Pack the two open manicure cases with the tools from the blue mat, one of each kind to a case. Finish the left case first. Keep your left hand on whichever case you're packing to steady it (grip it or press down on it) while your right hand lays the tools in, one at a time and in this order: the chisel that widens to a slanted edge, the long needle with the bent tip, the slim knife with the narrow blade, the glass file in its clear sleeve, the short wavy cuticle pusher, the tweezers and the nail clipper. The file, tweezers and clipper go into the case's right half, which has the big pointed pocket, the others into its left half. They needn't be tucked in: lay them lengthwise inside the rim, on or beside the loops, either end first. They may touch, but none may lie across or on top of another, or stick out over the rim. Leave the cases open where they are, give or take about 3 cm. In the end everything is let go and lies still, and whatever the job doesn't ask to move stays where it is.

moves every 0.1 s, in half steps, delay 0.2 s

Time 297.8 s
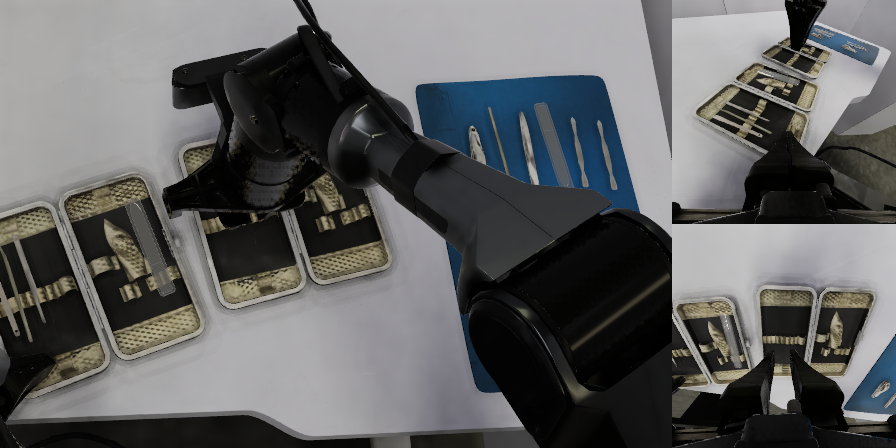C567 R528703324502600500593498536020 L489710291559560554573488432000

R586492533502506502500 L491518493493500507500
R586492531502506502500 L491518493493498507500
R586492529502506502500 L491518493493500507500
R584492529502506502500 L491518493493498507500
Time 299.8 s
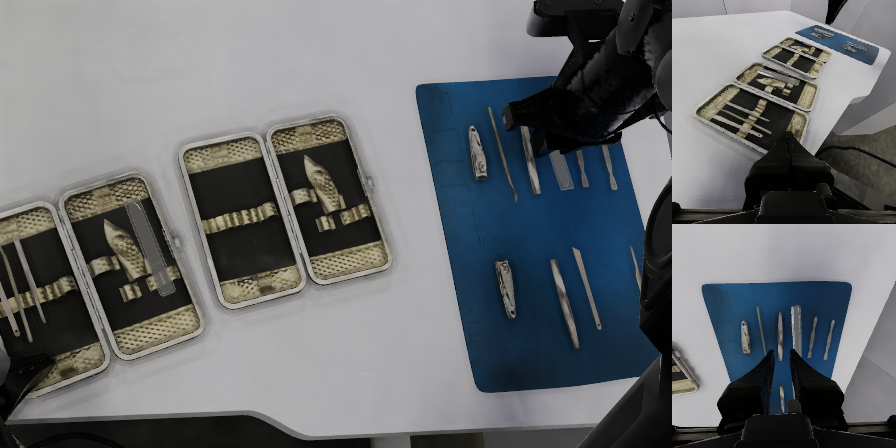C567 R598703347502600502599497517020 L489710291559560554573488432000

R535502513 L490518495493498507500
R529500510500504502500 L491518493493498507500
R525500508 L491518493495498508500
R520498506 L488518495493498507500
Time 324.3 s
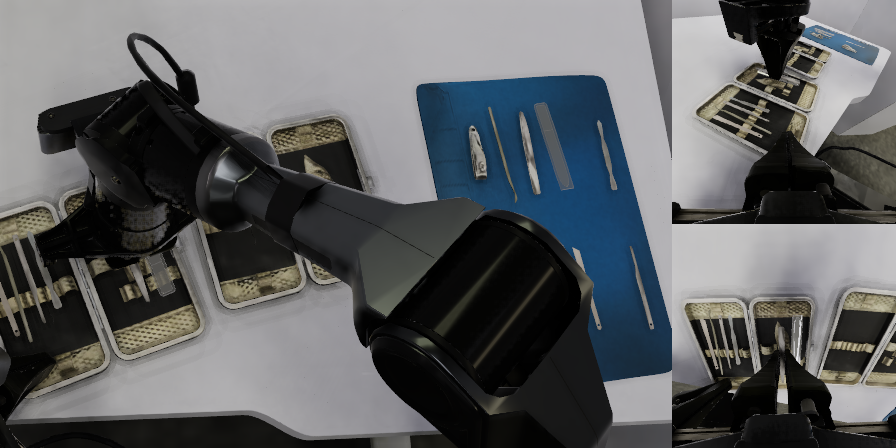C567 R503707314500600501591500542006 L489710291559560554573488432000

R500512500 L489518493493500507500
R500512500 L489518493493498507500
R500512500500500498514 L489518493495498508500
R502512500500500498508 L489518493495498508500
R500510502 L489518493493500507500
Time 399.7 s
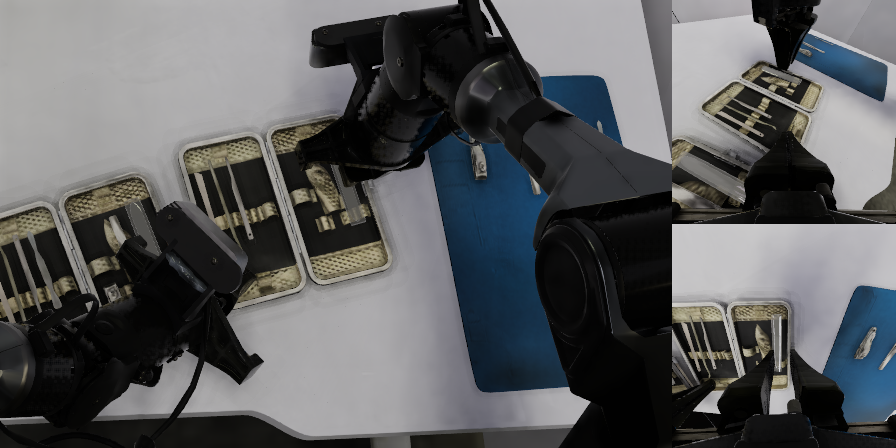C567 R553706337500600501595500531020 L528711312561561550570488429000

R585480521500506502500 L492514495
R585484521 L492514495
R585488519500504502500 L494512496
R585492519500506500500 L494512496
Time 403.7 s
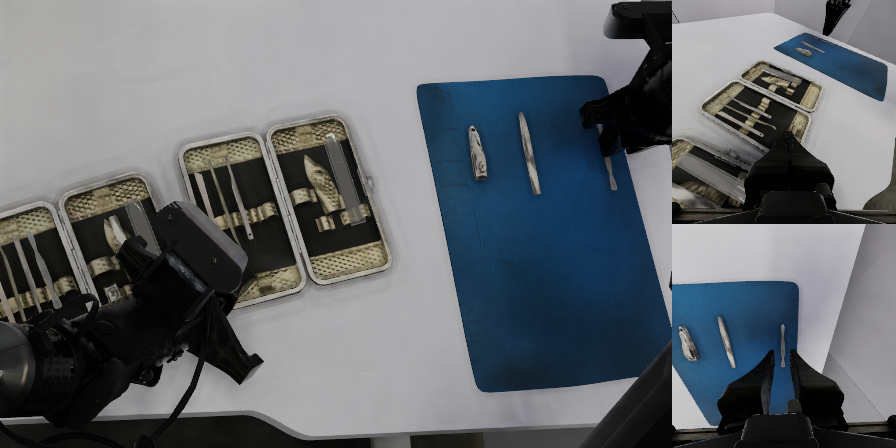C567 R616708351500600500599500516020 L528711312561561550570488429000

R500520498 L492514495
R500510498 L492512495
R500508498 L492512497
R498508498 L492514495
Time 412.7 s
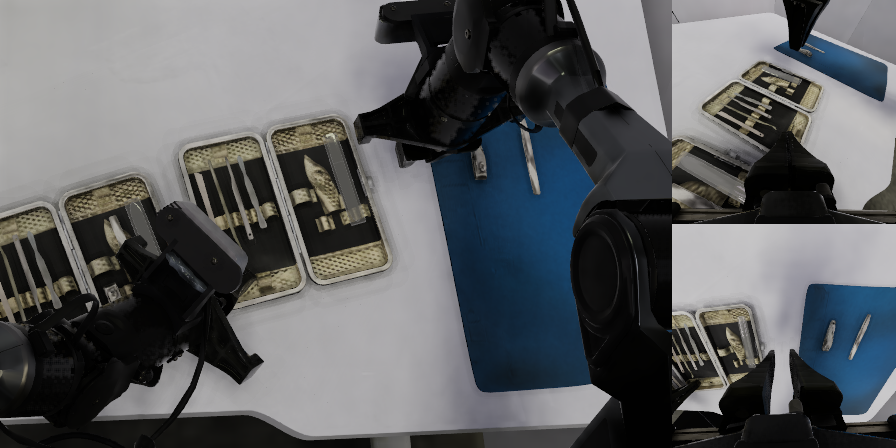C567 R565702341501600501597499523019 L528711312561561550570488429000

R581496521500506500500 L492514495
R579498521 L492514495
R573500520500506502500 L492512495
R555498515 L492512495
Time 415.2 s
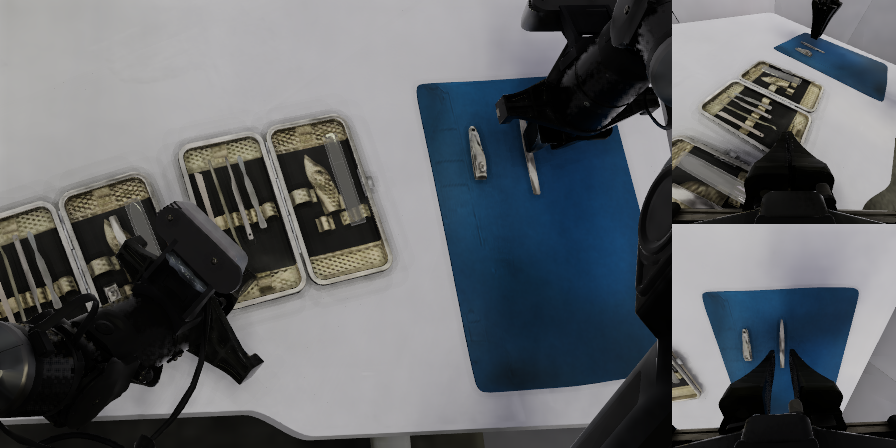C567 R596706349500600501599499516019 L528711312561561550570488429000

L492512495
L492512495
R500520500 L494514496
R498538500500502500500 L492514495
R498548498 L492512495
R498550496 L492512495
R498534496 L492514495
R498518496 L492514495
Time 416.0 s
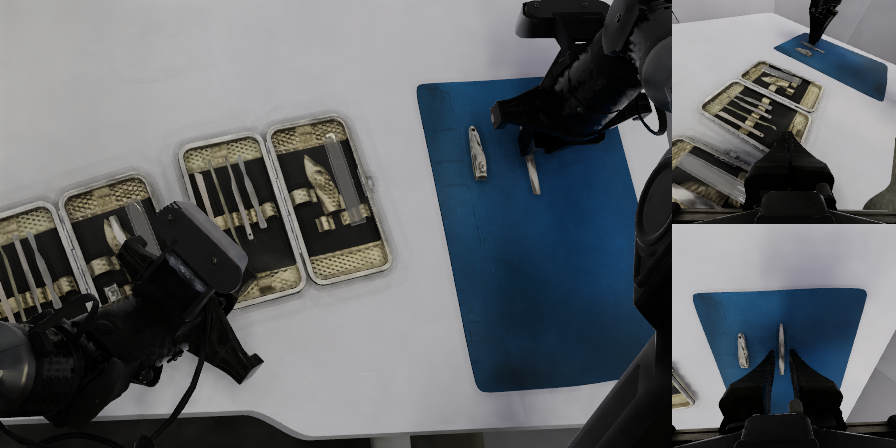C567 R596710349500600501599500516019 L528711312561561550570489429000

R498508496 L492512495
R498508496 L494512496
R498508496 L494514496
R498508496 L494512496
R498508496 L492512495
R498506496 L492514495
R498508496498502500481 L492514495
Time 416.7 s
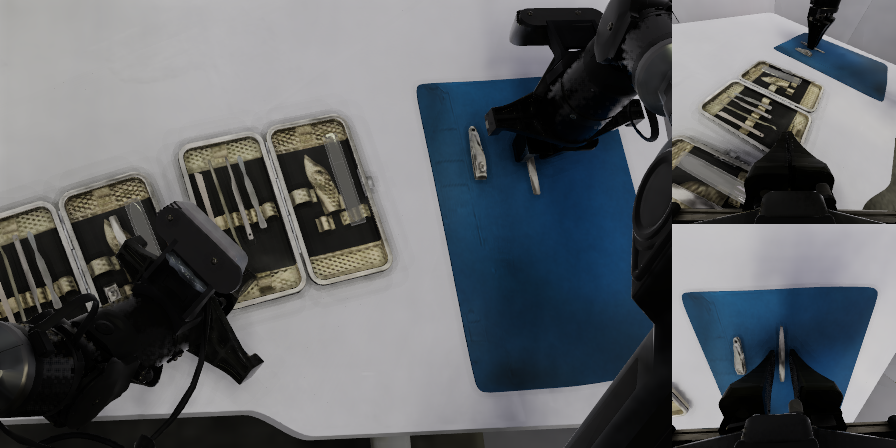C567 R596712349500600501599500516019 L528711312561561550570489429000

R498508496498500500481 L492512495
R502508496498500498493 L492512495
R504508496498498498494 L492514495
R504494496498498498494 L492514495
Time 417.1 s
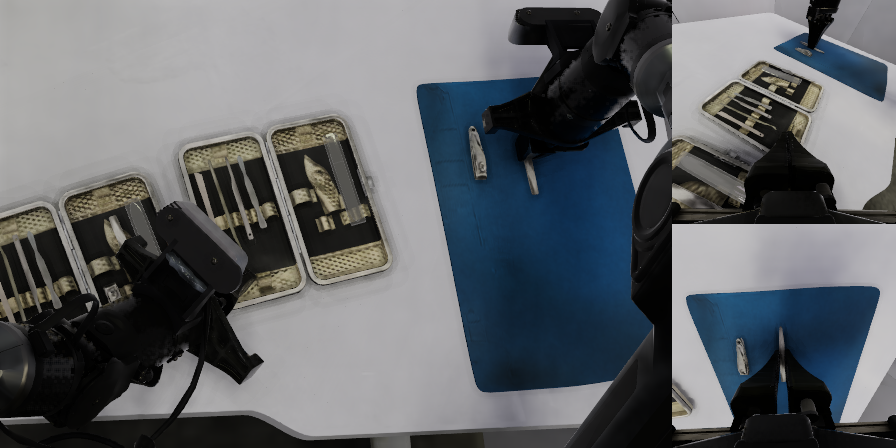C567 R595712349499600502599500515006 L528711312561561550570489429000

R504480496498498498494 L492514495
R497466494 L492514495
R489452491 L492512495
R463446485498494498494 L492512495
R438446479498492500494 L492514495
R426454476498490500494 L492514495
R420466473500490500494 L492512495
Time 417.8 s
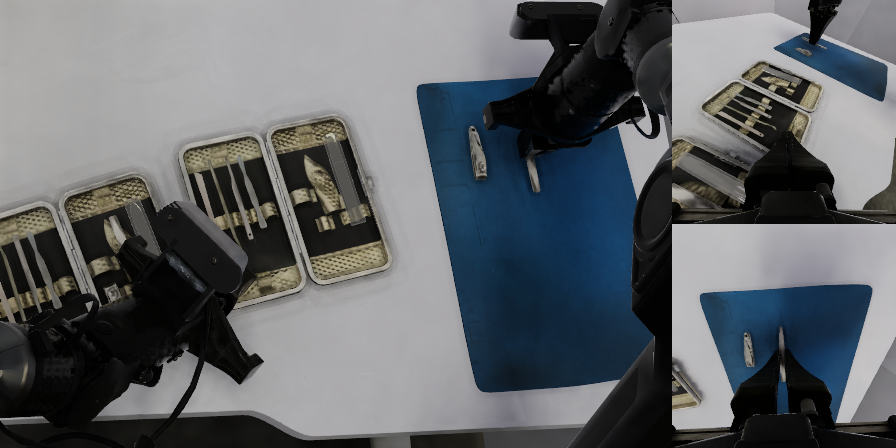C567 R592708348500600502599500515006 L528711312561561550570489429000

R418474473500490500494 L492512495
R418480475500490500494 L492514495
R418482477502490498494 L492514495
R417484479502490498494 L492514495
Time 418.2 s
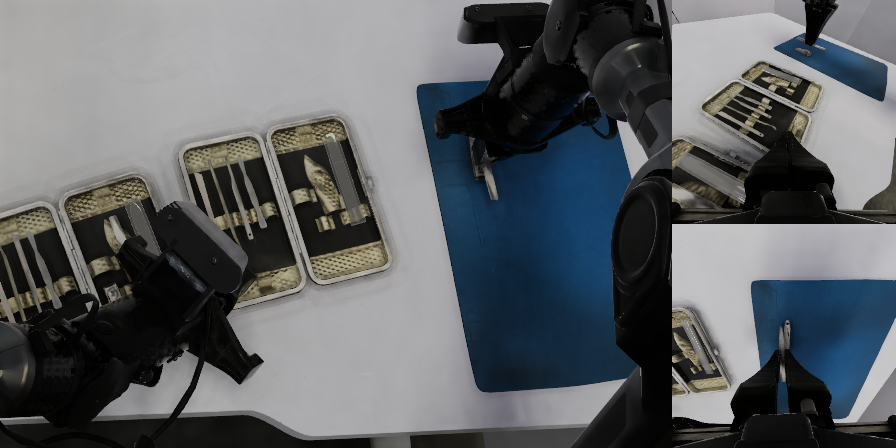C567 R579705343499600500598501520006 L528711312561561550570489429000

R419484481504490498494 L492512495
R419486481504490500494 L492514497
R419486481504490500494 L492512495
R425488484504490500494 L492512495
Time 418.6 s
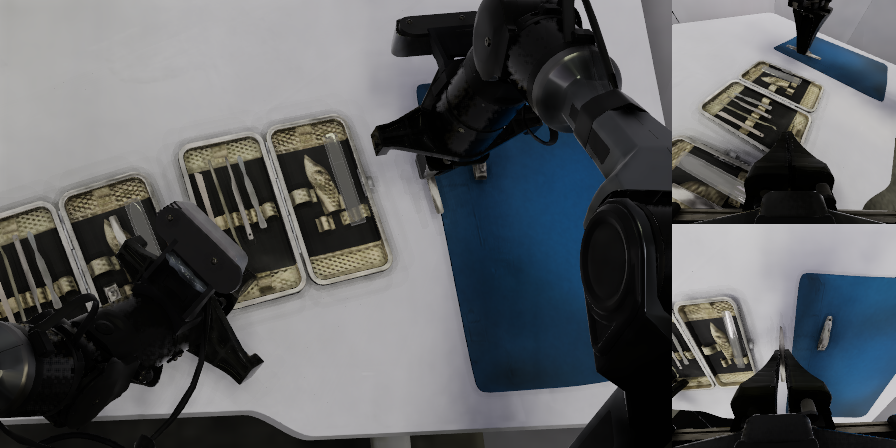C567 R566705339500600499597501525006 L528711312561561550570489429000

R445486489504494500494 L494514496
R454488492504494500494 L492514495
R460488493504494500494 L492514495
R464490495 L492512495
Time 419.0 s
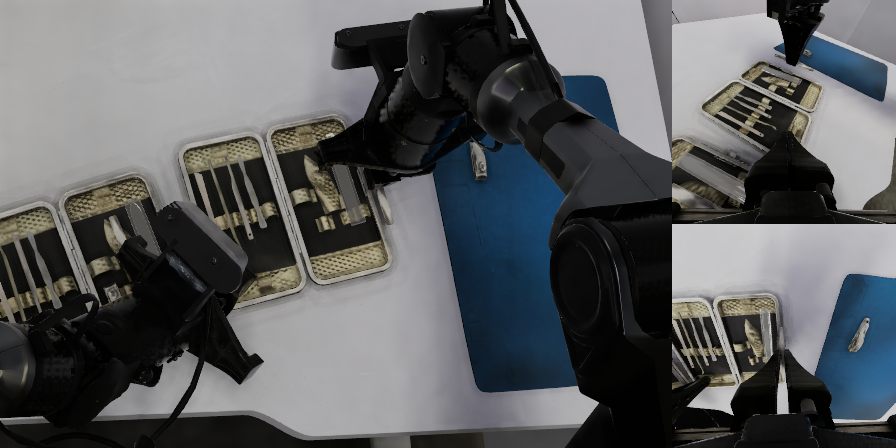C567 R555706335500600499596501528006 L528711312561561550570489429000

R468490495 L492512495
R472490498 L492512495
R480488498 L492514495
R482492498502496498494 L492514495
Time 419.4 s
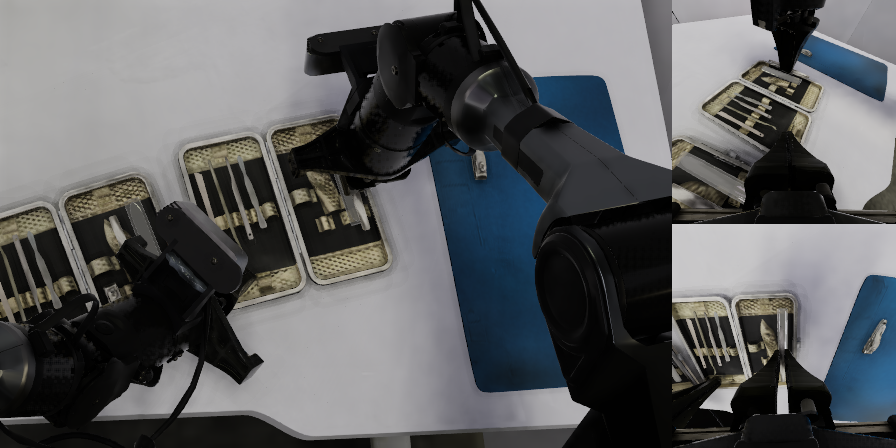C567 R550706334499600500596501530006 L528711312561561550570489429000

R484496499 L492512495
R484498499 L492512495
R484500499500494500494 L492514495
R490498499 L492512495
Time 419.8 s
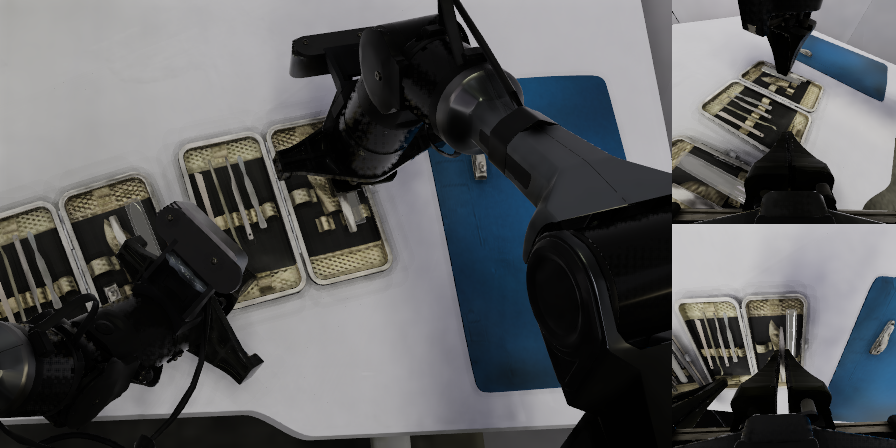C567 R547707333500600500595500530006 L528711312561561550570489429000

R494494501 L492512495
R494492501 L492514495
R494492501 L492512497
R494492501 L492512497
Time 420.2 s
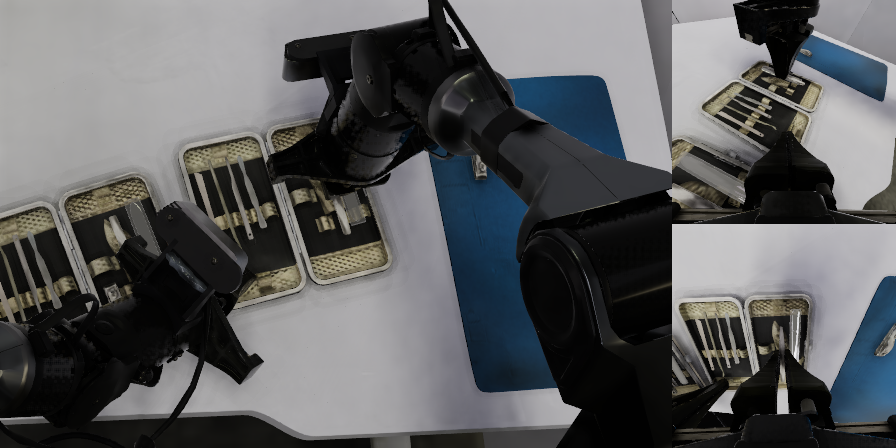C567 R546708333500600500595500530006 L528711312561561550570489429000

R496492502 L492512495
R496492502 L494514496
R496492502 L494512496
R498492504 L492512495
R498494504 L492514495
R500494502 L492514495
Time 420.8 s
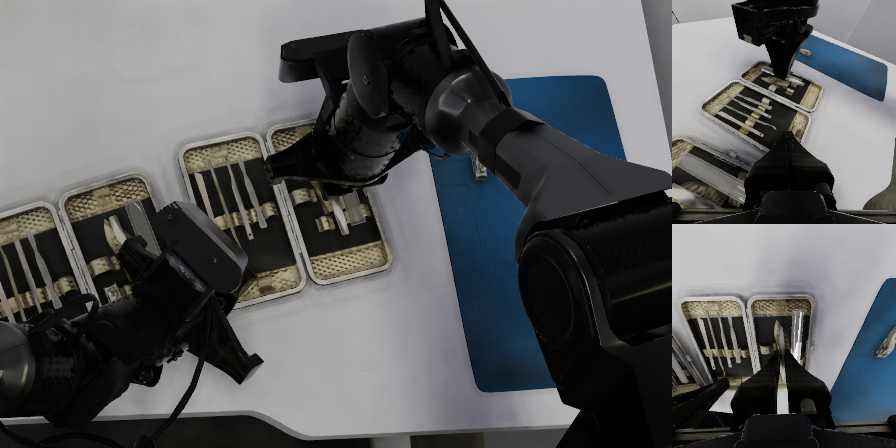C567 R546708333500600500595500532006 L528711312561561550570489429000

R500496500 L492514495
L494512496
L492512495
L492512495
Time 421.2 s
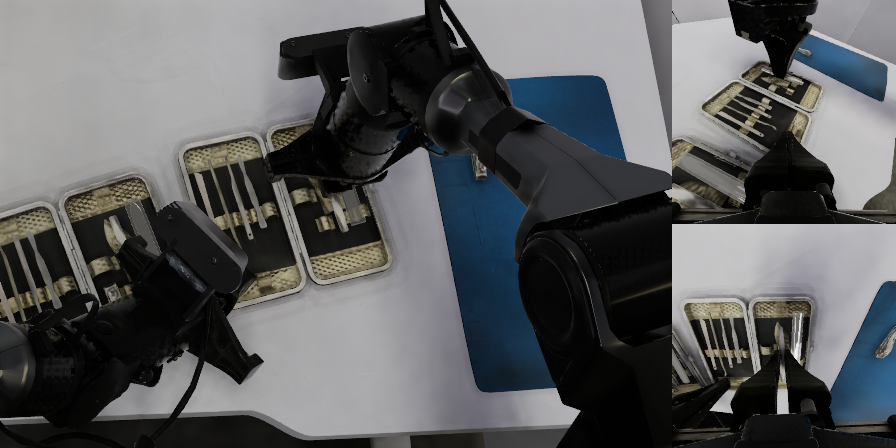C567 R545707333499600500595500532006 L528711312561561550570489429000

L492514495
L492514495
R500506500500500498494 L494512496
R500512502 L494512496
R500514502 L492512495
R502518502 L492514495
R504516500 L492514495
R502514500 L492512495
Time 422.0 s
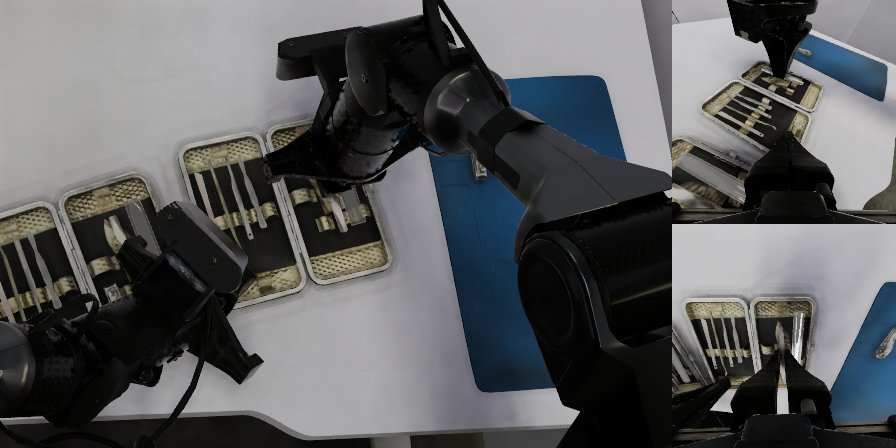C567 R545707333500600500595500533006 L528711312561561550570489429000

R502512500 L492514495
R504512500 L492514495
R504512500500500498514 L494512496
R502512500500500498507 L492512495
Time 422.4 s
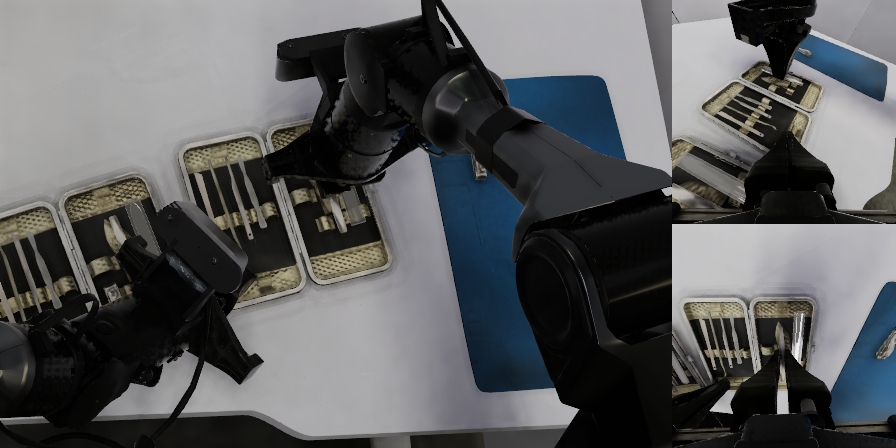C567 R545708333500600500594500533006 L528711312561561550570489429000

R502510498 L492512495
R502508496 L492514495
R502496496 L492512495
R500484498 L492512495
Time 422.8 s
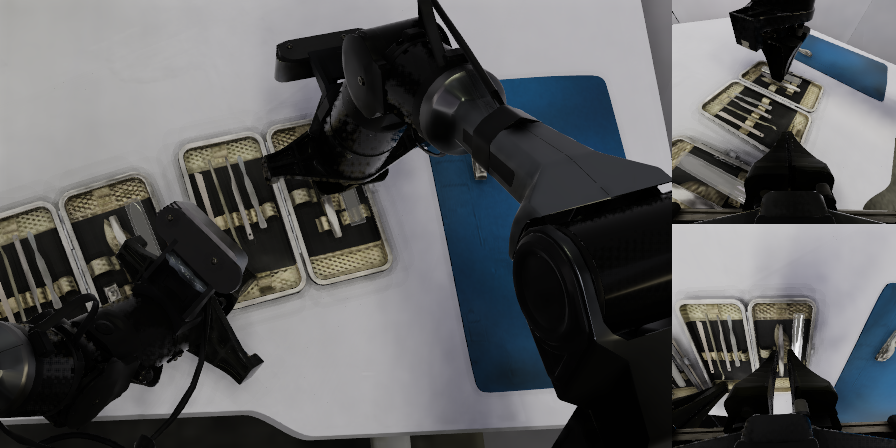C567 R545709334500600501594499533013 L528711312561561550570489429000

R508474501500502498500 L492514495
R516464505502504500500 L492514495
R539458517502508500506 L492512495
R560458527502512500506 L492512495
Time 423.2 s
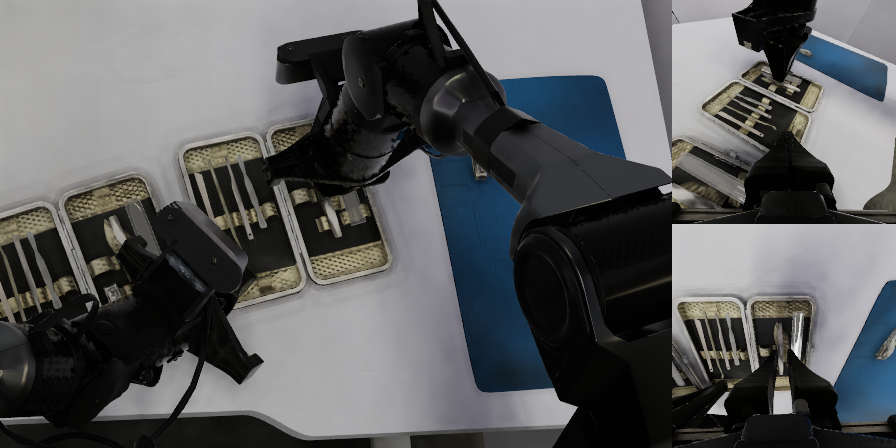C567 R546708333501600500595499533013 L528711312561561550570489429000

R578468533502516500500 L494514496
R586476533502516500500 L494514496
R584482531502516502500 L492512495
R584488531502514502500 L492512495
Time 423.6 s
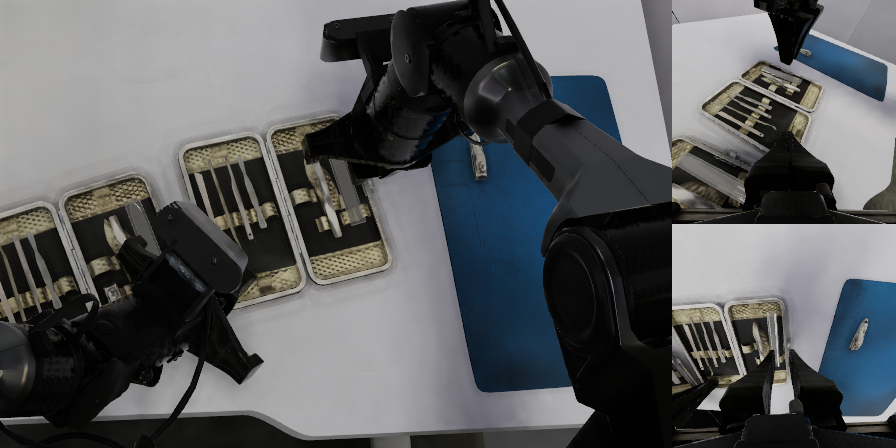C567 R555704337501600501597499525019 L528711312561561550570489429000

R582492531500514502500 L492514495
R574498528498514502500 L492512495
R555498519498510502500 L492514495
R543500516500508502500 L492512495
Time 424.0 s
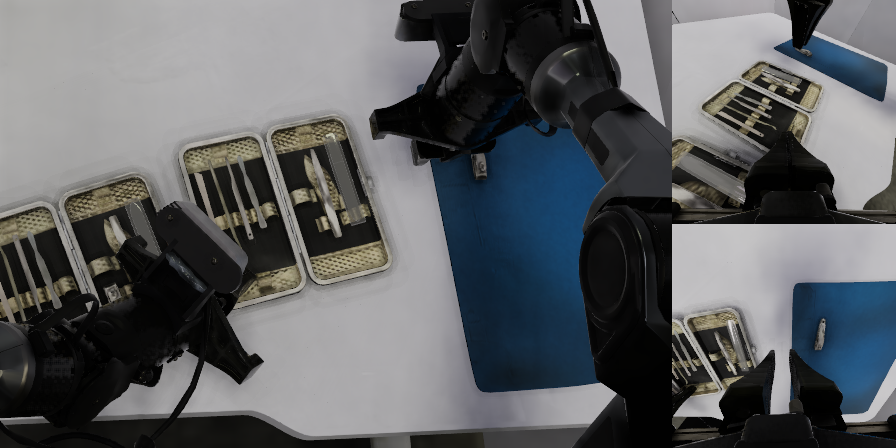C567 R569703342502600502599498517019 L528711312561561550570489429000

R535500513500508502500 L492512495
R533500513500508502500 L492512495
R529500512500508502500 L492512495
R525498512500506502500 L492514495
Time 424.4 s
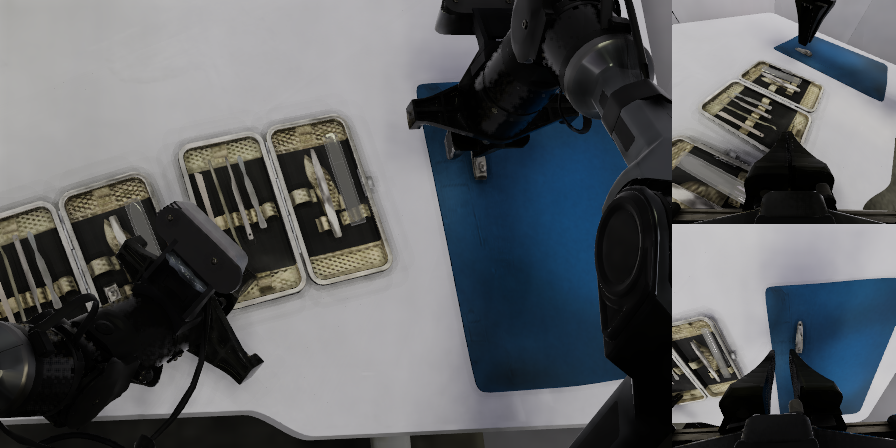C567 R576704344502600502599498512019 L528711312561561550570489429000

R519498510 L492514495
R515500507 L492512495
R514502505500504502500 L492512495
R515504507 L492512495
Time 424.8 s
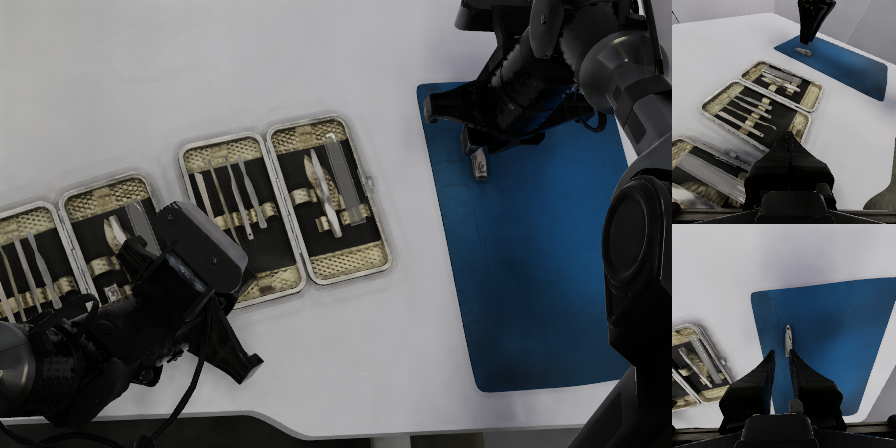C567 R580705346502600502600498509019 L528711312561561550570489429000

R515504509 L492514495
R511500509 L492514495
R505496506 L492512495
R503494506 L492512495
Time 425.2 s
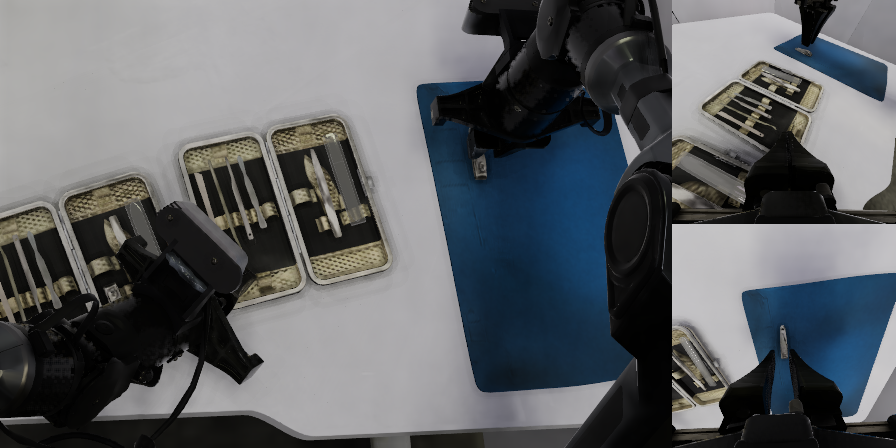C567 R582706346502600500600498508019 L528711312561561550570489429000

R501494506 L492512495
R501494506 L492514495
R501494506 L492514495
R501494506 L492512495
R502496504 L492512495
L492514495
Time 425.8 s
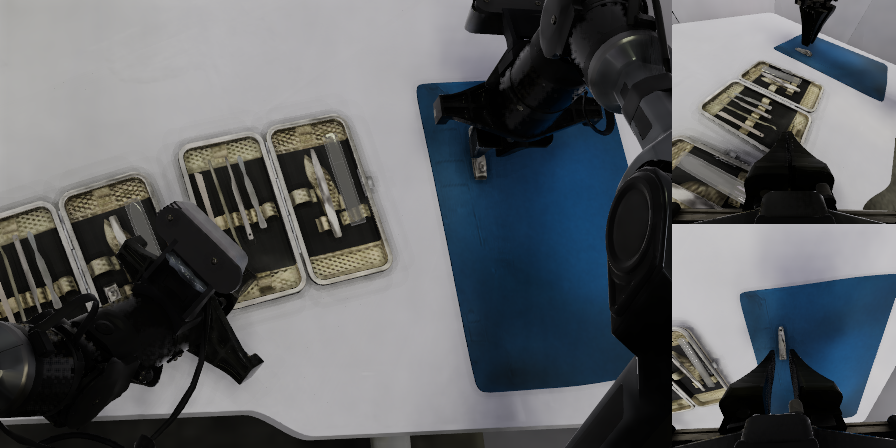C567 R582706346502600501600498508019 L528711312561561550570489429000

L492514497
L492512497
L492514495
L494514496
R500518498500496500500 L494512496
R498540498498490502500 L492512495
R498544496498490502500 L492514495
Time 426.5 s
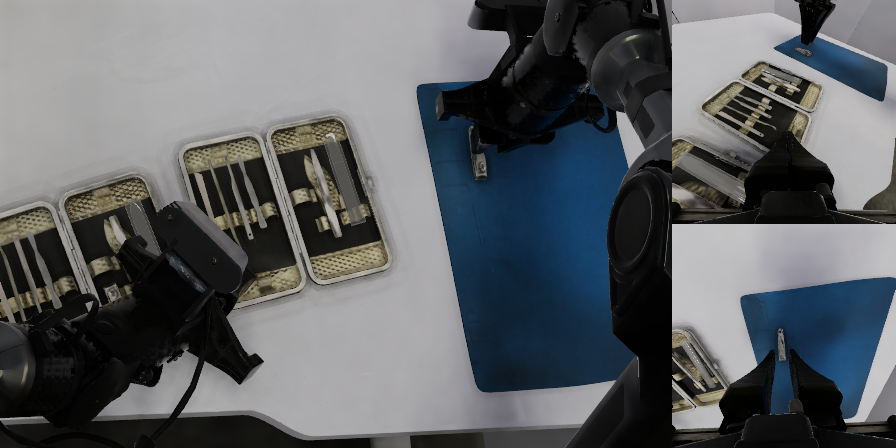C567 R582706347501600502600499508019 L528711312561561550570489429000

R499542494498494500500 L492514495
R499526494 L492512495
R500516496 L492512495
R500508496 L492514495
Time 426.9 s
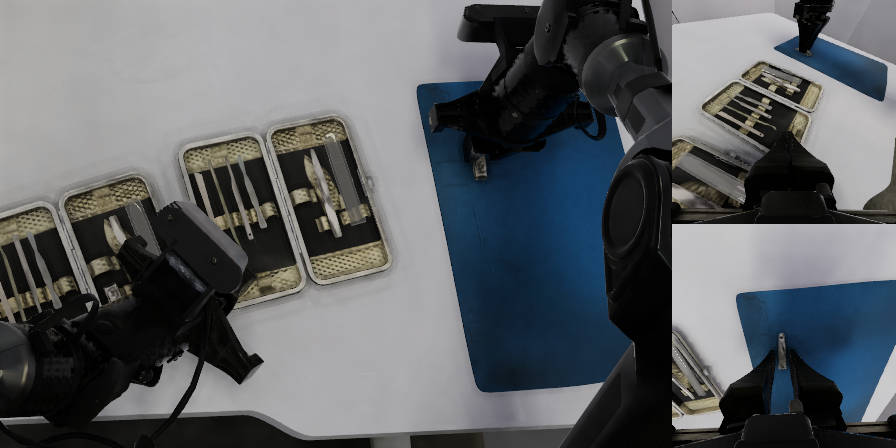C567 R582711347500600501599500512019 L528711312561561550570489429000

R499508494 L492514495
R499508494 L492512495
R499508494 L492512495
R498506496500500500481 L494512496
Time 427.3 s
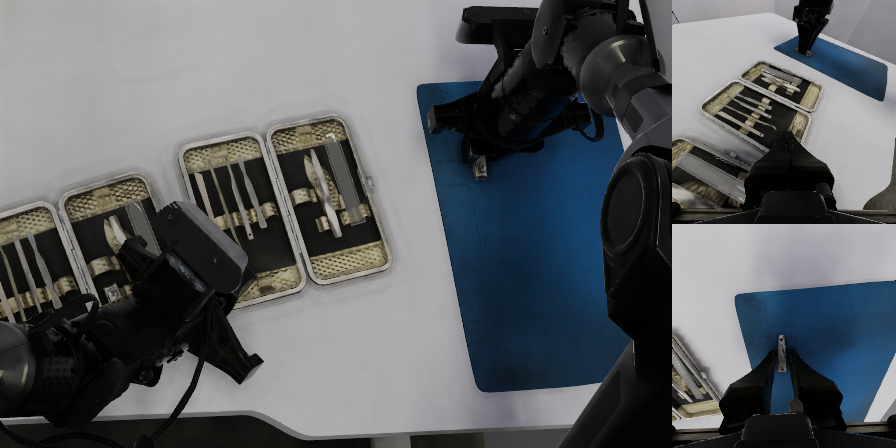C567 R582712347500600501599500512019 L528711312561561550570489429000

R498504498500500500481 L492514495
R500502498500500500491 L492512495
R500502498500500500491 L492512495
R500494498500500500491 L494512496
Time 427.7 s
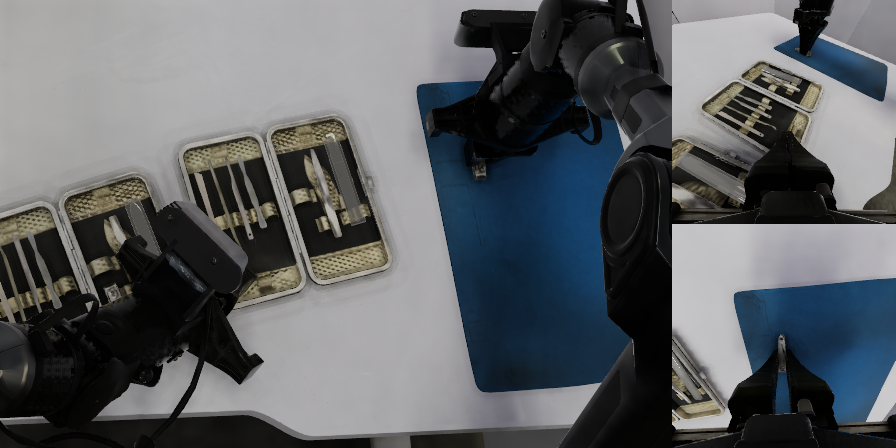C567 R582712347500600501599500512009 L528711312561561550570489429000

R500484498 L492514495
R495470494 L492514495
R487456489500498500491 L492512495
R466450477500494500491 L492512495
R445454463498490500491 L494512496
R435460456498490500491 L492514495
R430472452498490500491 L492514495
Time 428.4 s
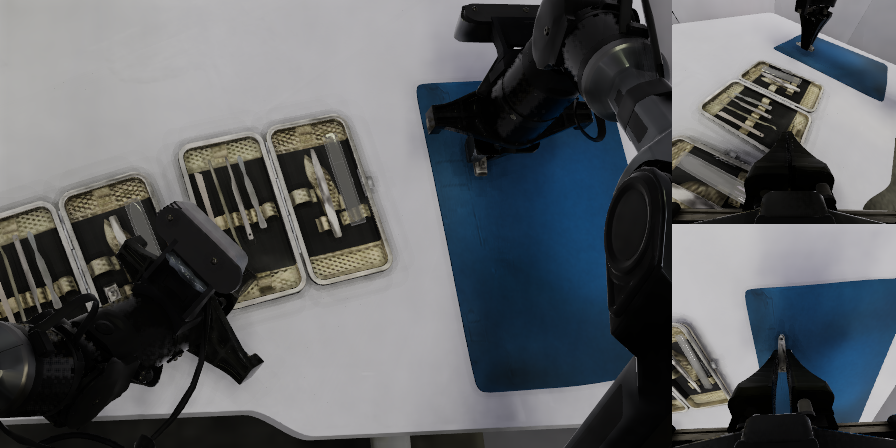C567 R580708345500600502599499514009 L528711312561561550570489429000

R430482452498490500491 L492512495
R430488452498490500491 L492512495
R430492454500490498491 L492514495
R427492456502490498491 L492514495
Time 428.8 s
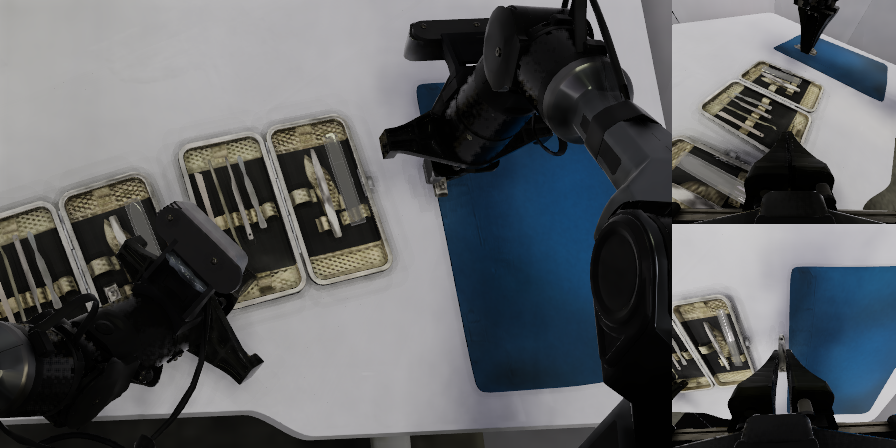C567 R568705337500600500598500520009 L528711312561561550570489429000

R429492460504490500491 L492512495
R437494465504490500491 L492512495
R446494469504492500491 L492514495
R454496476502494500491 L492514495
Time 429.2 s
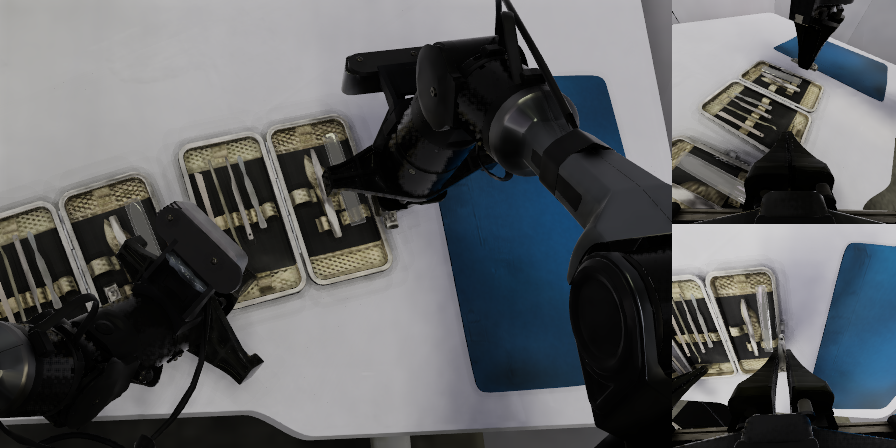C567 R556705328501600499597500526009 L528711312561561550570489429000

R461494481502494500491 L494512496
R469494485 L494512496
R475494490 L492512495
R481494492504496500491 L492512495
